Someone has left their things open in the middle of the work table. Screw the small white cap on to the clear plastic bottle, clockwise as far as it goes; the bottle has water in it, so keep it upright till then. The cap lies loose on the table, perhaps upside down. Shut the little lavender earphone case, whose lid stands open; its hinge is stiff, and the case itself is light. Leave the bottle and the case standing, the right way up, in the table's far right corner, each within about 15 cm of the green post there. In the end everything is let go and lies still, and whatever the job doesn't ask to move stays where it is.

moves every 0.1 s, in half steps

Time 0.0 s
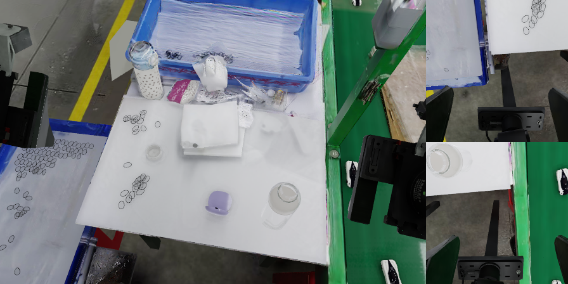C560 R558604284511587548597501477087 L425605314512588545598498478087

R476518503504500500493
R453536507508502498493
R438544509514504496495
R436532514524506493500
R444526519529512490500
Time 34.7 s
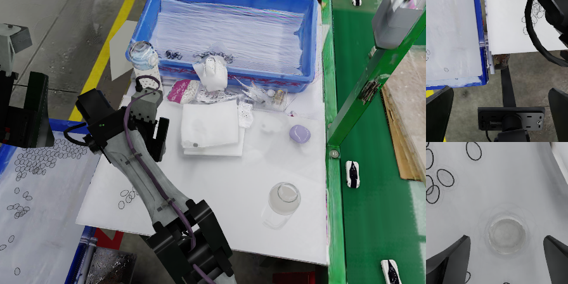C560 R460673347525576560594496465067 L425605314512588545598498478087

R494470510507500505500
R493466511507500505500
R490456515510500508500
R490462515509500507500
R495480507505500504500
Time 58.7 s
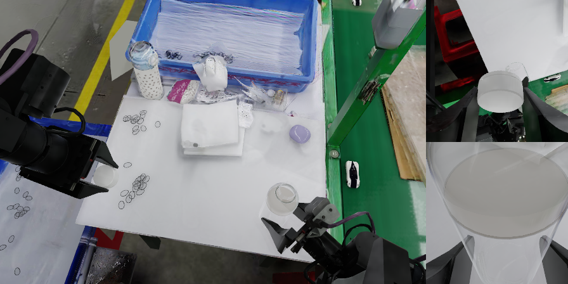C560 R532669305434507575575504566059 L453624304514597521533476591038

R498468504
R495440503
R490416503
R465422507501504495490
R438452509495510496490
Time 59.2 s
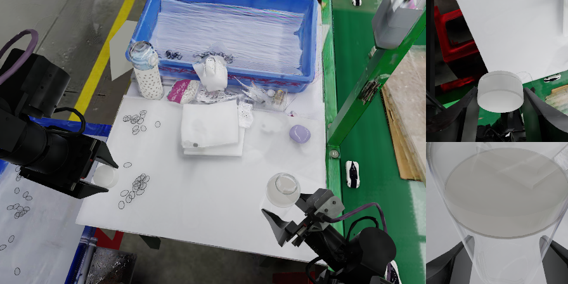C560 R531658307435505576576499565059 L453624304514597521533476591038

R422484509486514499490
R424500512484522500490
R436496521489530497490
R443490529496534493490
R445488532500540493490
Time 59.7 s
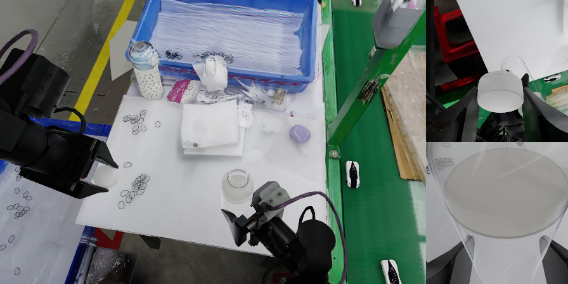C560 R510659306438515577578505562059 L453624304514597521533476591038

R447484536505544493490
R450480537509546492490
R453474539513550495490
R454472541517554497490
R459472545519556501490
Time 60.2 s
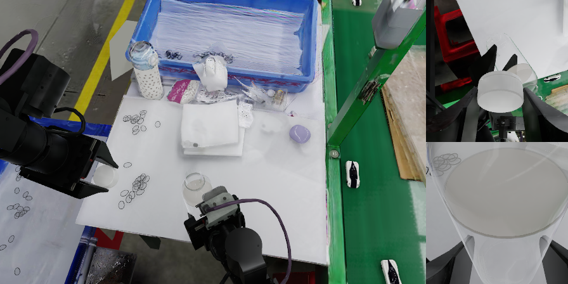C560 R492665305451525584587501550059 L453624304514597521533476591038

R454458548526556505490
R448438549534556510490
R441438542534554515490
R439440534533550517490
R437440527531548521490
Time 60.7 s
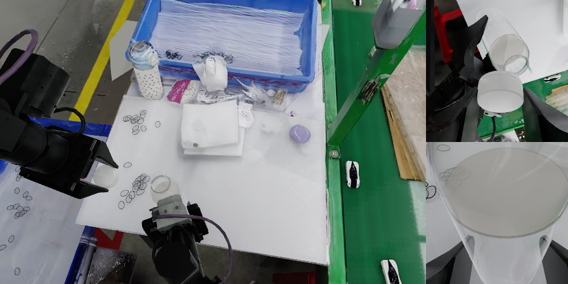C560 R476668306474523594595492529059 L453624304514597521533476591038

R436440521529544522490
R444462519528540523490 L514510504496490500490
R457480518525536523490 L525518506490484503490
R475488517522532522490 L529520506490482503490
R491492517516524519490 L535522508489480504490
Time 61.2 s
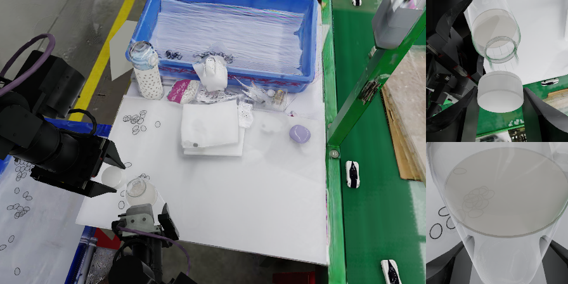C560 R464669307487512599599494513059 L456627304513598516527481594038

R500496512510516513490 L531516510491476505490
R503502512508510509490 L529516511492476507490
R502500511506508506490 L520506511497482506490
R501500509505506504490 L516500511500484507490
R502500508504506502490 L512498512501486506490
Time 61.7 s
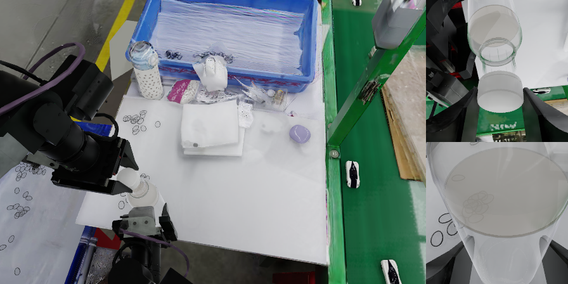C560 R464669307490508599600498510059 L461630306510599510517488598038

R502500508503506501490 L514502508498488508490
R502500508503506501490 L513504506496488509490
R501500506 L515504505496490509490
R501500506 L512504500496490509490
R502500503 L505502497498492508490
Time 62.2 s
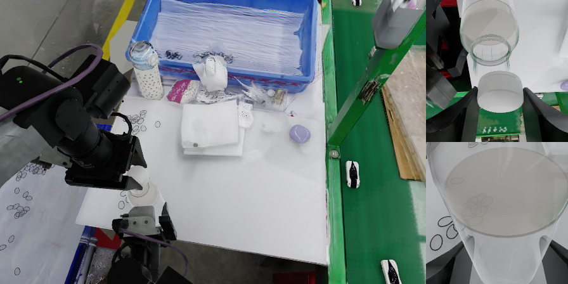C560 R464669308492507599600499508059 L464633307508599507510492599038

L500498496500494507490
L497494495500498507490
L497494495500500507490
L496494493500500507490
L496496493500500507490
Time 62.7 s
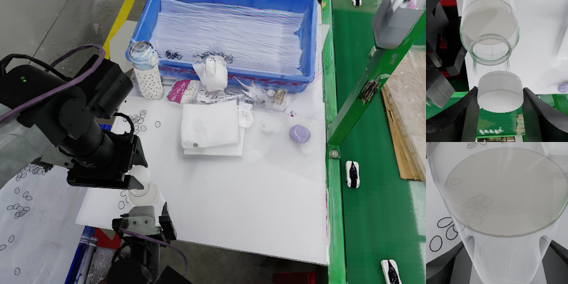C560 R464669308493507599600499507059 L464632308507599507508493599038

L496496493501500506490
L497498495
hold
hold
hold
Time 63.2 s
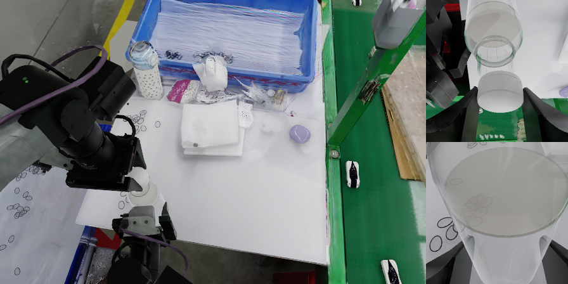C560 R464669308493507599600499507059 L464632307504600507508493599038

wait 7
L497502499498502501490
L494506497495502503490
L489510497493502504490
L489510497493500504490
L492510498493502504490
L495510499493502504490
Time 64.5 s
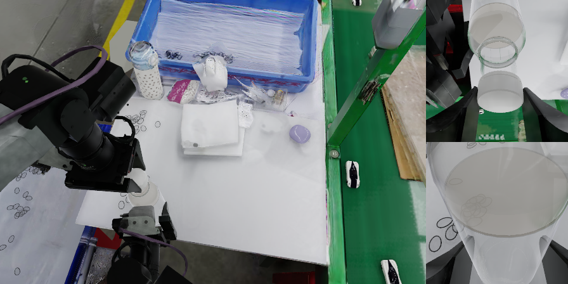C560 R464669308493507599600499507059 L463632306503600506508494599038

L495510499495502503490
L496512500495502503490
L496512500495502503490
L496512500495502503490
L496508500
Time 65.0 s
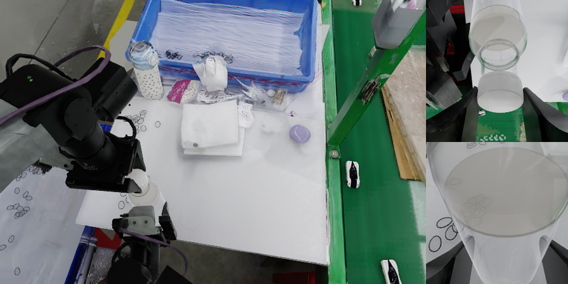C560 R464669308493507599600499507059 L463633306503600504509495600038

L496504500
L496502500
L496500500
hold
hold
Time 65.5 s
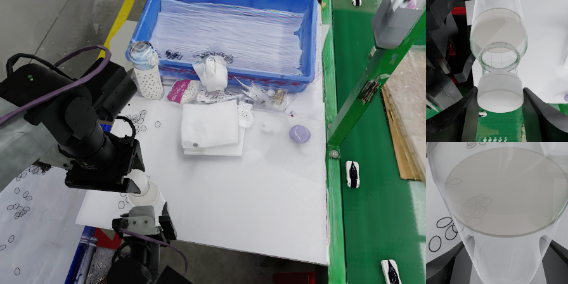C560 R464669308493507599600499507059 L463634306502600504509496599038

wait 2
L498504501498500501505
L498508501
L498514501495500503500
L498518501495500503500
L500522500495500503500
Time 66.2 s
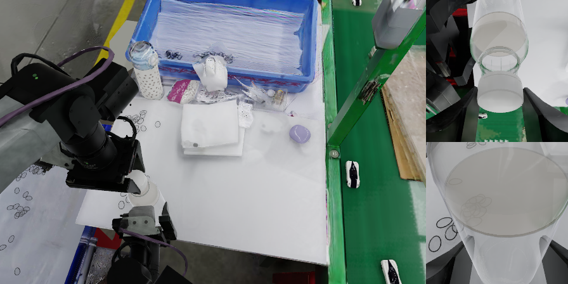C560 R464669308493507600600499507059 L463635306501600502509498600038

L500524500
L500522500
L501526502
L503528501
L502524499
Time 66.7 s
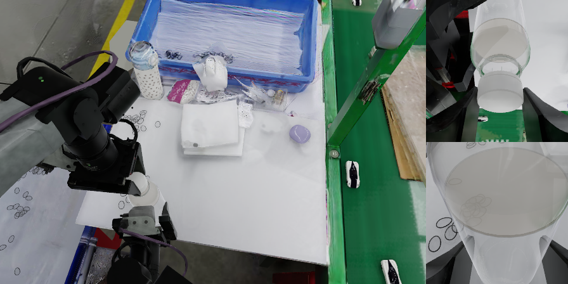C560 R464669308493507600600499507059 L462637306500600501509499600038

L503518501
L502516499
L500516500
L502516499
L502516499
L502516499
L500516500
L500516500
L502516499
L502516499
L502516499
L500516500
L500516500
L502516499498548501500
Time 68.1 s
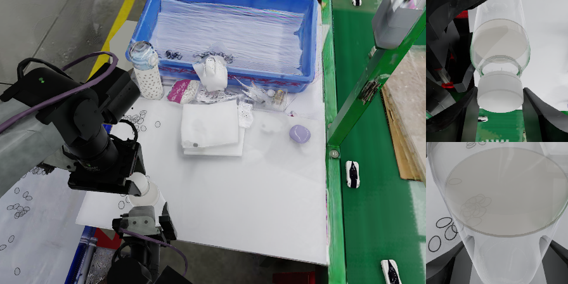C560 R464669308493507600600499507059 L462637306501600501509499600038

L500516500499594503500
L500516500499634503500
L500516500498656504500
L500512500499664503500
L499508498499670503500
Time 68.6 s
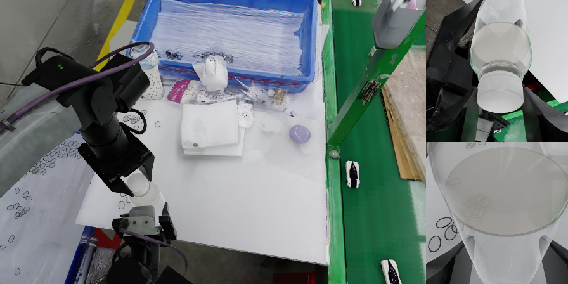C560 R464669308493507600600499507059 L463639306501600500578499563038

L498504497501672502500
L496504498502674503500
L496504498502674503500
L495504499502676503500
L495504499500676504500
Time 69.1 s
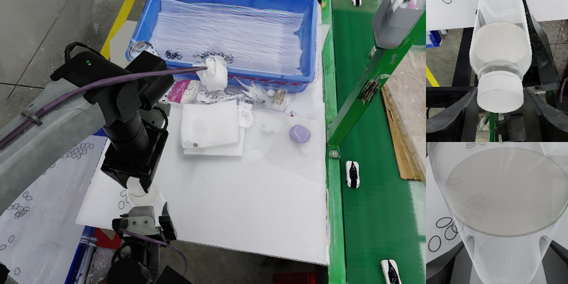C560 R464669308493507600600499507059 L463639306503600501594498467038

L493504500501676506500
L493504500500678507500
L491504501500680507500
L491504501500682507500
L487504501501684506500
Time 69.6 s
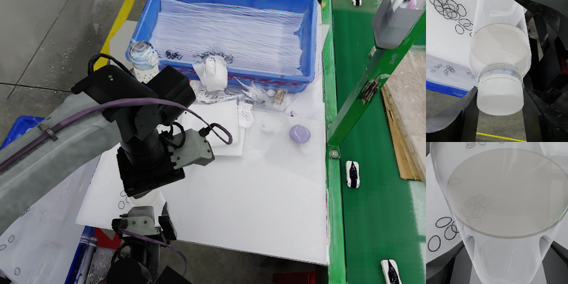C560 R464669308493507600600498507059 L463640305502600499523498403038

L489500502503684505500
L492498502504686502500
L498498501502638503500
L504496500501590502500
L507496496500554500500
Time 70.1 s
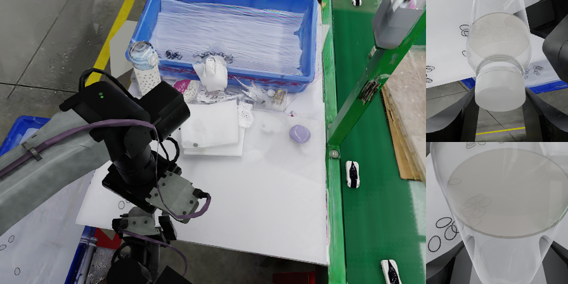C560 R464669308493507600600499507059 L460640307500600499448499415038

L508496493500536500500
L507496491502524499500
L507494491502518499500
L506494490502512499500
L504494491501506497500
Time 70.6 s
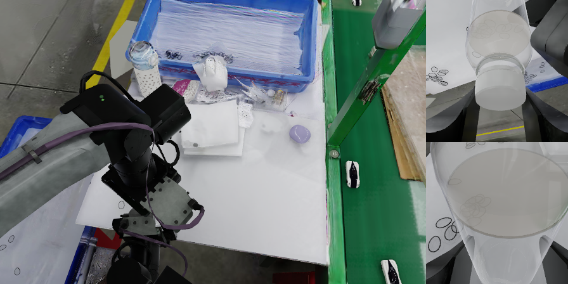C560 R464669308494507600600499507059 L460640307498600500438499422037

L506496490
L506496490
L504496491
L504496491
L504496491
L503496494498498497514
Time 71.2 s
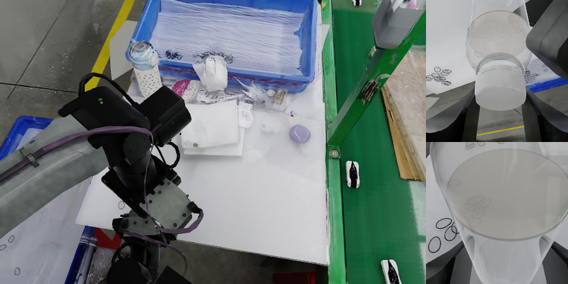C560 R464669308494507600600499506059 L461640307498600501436500423039

L503496494496496498514
L500498496497496499510
L496502505
L497502511
L497502511
L494474510512494493500
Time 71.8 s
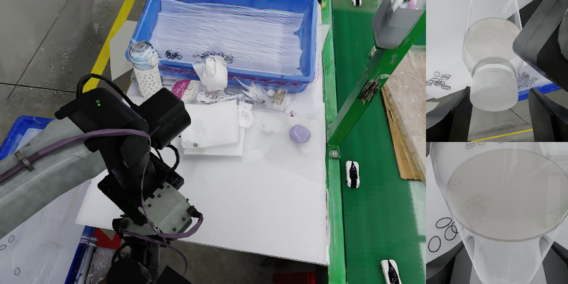C560 R464669308494507600600499506059 L461639305500600499436499424050

L493446511524492486500
L475434508530484480500
L457430509533474478500
L439444510532466479500
L433464512527460482500
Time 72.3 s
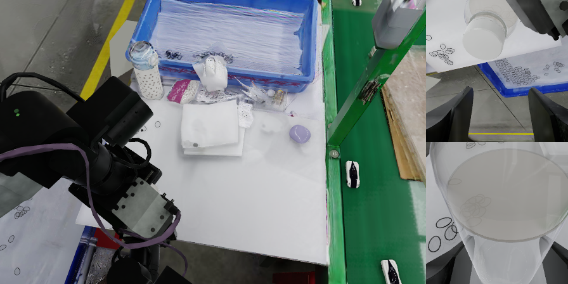C560 R464669308493507600600499507059 L454627303512598513446518418050

R512472505 L441478514522464487500
R526446508 L451480519522468487500
R534420510 L458480523522470487500
R529422513 L471488526520478491500
R540432525505504509490 L473486525520478491500
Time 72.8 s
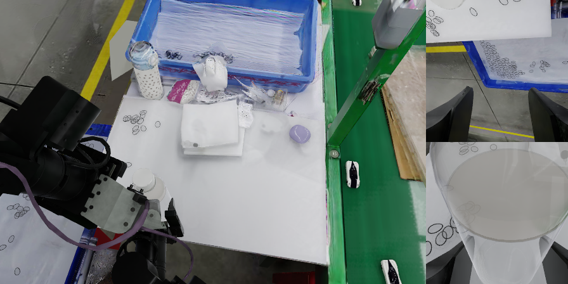C560 R469663309493509599600497507059 L445623301515596523462527412050

R557456527504506507490 L470484524521478488500
R578470531502508503490 L461480525522474487500
R559466526506506506490 L472482523521480488500
R551456528511504510490 L491488524517488493500
R550452531512502512490 L504498526511492496500
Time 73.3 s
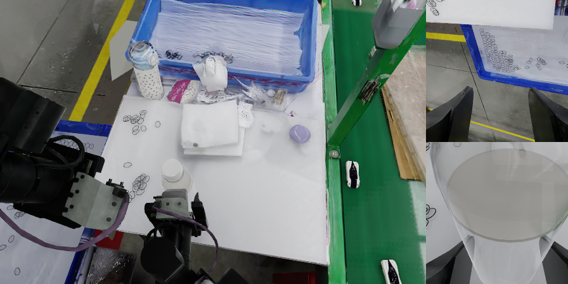C560 R483665312498514599600493503059 L439620300517594531473534410050

R563450537513504514490 L506500526510494497500
R552444534516506516490 L506500529510496497500
R551442535519506517490 L506500529510496497500
R551442535521502516490 L506500526510496497500
R561438541521502516490 L503500521508496498500
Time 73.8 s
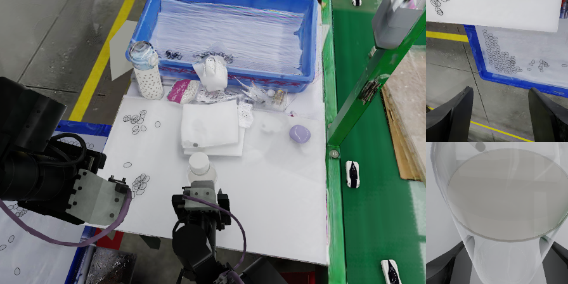C560 R497668317502518598600492499059 L439620302518593533474537411050

R548432539524504516490 L500500516506498499500
R547426540526504517490 L499498510
R548424542528502516490 L498500504
R560428543527502514490
R551426540527504514490
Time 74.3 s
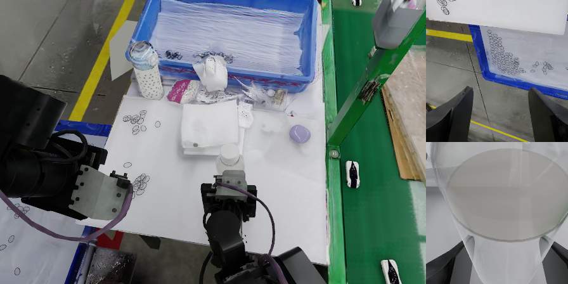C560 R511669322508520598600494493059 L440620304519592535476539411050

R551428540528504512490
R550428542528502512490
R561430548528502509490
R550428542528502509490
R551430547528502509490
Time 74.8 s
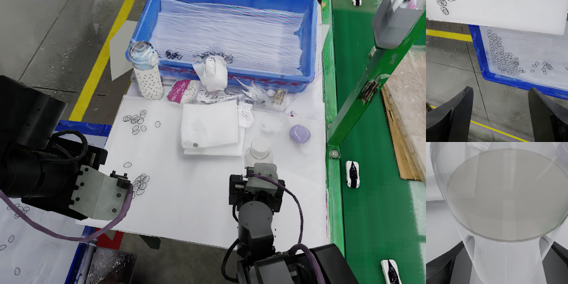C560 R525669325513520597599496487059 L440621304518592535476539411050

R551432551527500507490
R562434559529502506490
R550434554528502504490
R550440554527502503490
R554442556526500501490
